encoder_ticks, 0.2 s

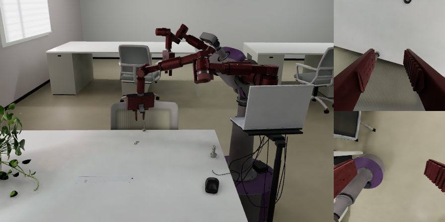R joints 81 24 -10 -117 118 104 56, 289 -415 283, 2 3 -100, -5 -100 -3, 92. L joints 136 -101 -145 -36 -130 66 -129, 632 10 123, 1 -19 -98, 100 1 0, 37. Camera 1087 1738 816, -32 -88 -34, -94 34 0
2969,2320,1929,721,3386,3237,2683,92,3599,898,395,1633,564,2795,581,37

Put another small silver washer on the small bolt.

2969,2320,1929,721,3386,3237,2683,92,3614,931,386,1670,574,2817,632,36
